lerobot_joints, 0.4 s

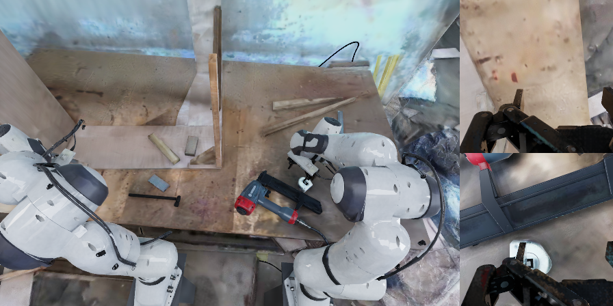R joints -7 9 7 -136 13 134 32, 457 -272 97, -17 18 -97, 69 72 1, 88. L joints 0 -5 57 -132 5 130 -29, 274 728 213, -1 0 -100, -98 18 1, 88. Camera -116 17 1141, 54 3 -84, 8 -100 1
{"right_j1.pos": -7.0, "right_j2.pos": 8.8, "right_j3.pos": 6.7, "right_j4.pos": -136.1, "right_j5.pos": 12.6, "right_j6.pos": 134.0, "right_j7.pos": 31.7, "right_grip.pos": 100, "left_j1.pos": 0.0, "left_j2.pos": -4.9, "left_j3.pos": 56.7, "left_j4.pos": -132.5, "left_j5.pos": 5.2, "left_j6.pos": 129.9, "left_j7.pos": -28.5, "left_grip.pos": 100}

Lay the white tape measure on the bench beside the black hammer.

{"right_j1.pos": -9.2, "right_j2.pos": 10.6, "right_j3.pos": 4.1, "right_j4.pos": -134.3, "right_j5.pos": 11.4, "right_j6.pos": 132.7, "right_j7.pos": 30.2, "right_grip.pos": 100, "left_j1.pos": 0.0, "left_j2.pos": -4.9, "left_j3.pos": 56.7, "left_j4.pos": -132.5, "left_j5.pos": 5.2, "left_j6.pos": 129.9, "left_j7.pos": -28.5, "left_grip.pos": 100}
